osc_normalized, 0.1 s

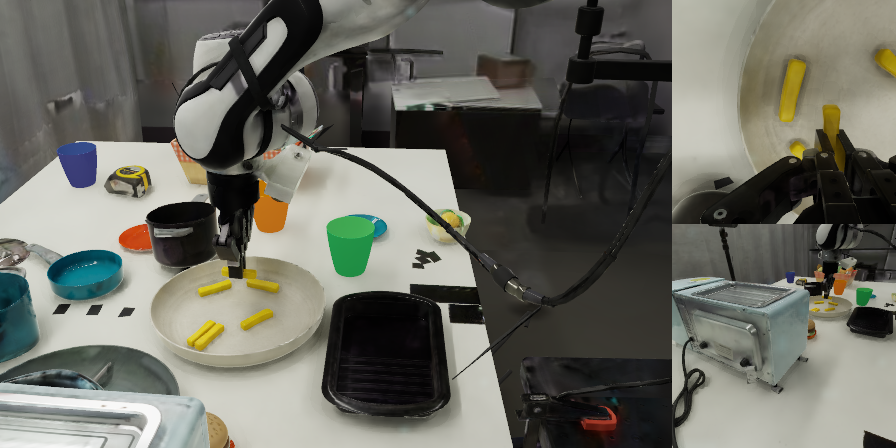R 597 -378 55, 3 -1 -100, 11 99 0, 9. Camera 413 460 566, 4 -89 -46, -100 -4 0

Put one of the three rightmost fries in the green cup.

[-0.118, -0.064, 0.098, 0.001, 0.002, 0.006, 1.00]
